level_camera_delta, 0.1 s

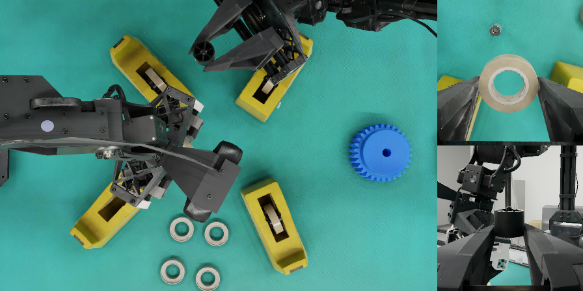R -13 487 121, -75 -39 -54, -58 1 81, 23. L -61 594 0, 22 97 -13, -48 -1 -88, 47. Camera 722, 0 100 2, 100 0 0

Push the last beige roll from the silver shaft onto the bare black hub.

R500502501500500500477 L493437510498475492455
